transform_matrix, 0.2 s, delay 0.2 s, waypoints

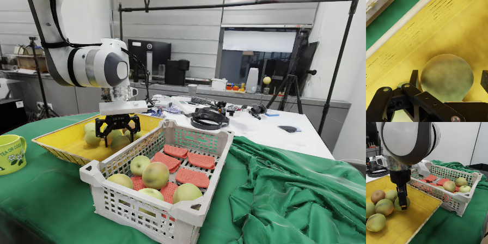R 533 140 49, 0 0 -100, -80 60 0, 85. Camera 93 -297 357, 86 38 -34, 42 -91 5
matrix: -0.599 -0.801 -0.002 0.533 -0.801 0.599 0.005 0.140 -0.003 0.004 -1.000 0.049; gripper: 0.085

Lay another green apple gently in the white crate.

matrix: -0.598 -0.802 0.002 0.538 -0.801 0.598 0.006 0.142 -0.006 0.002 -1.000 0.041
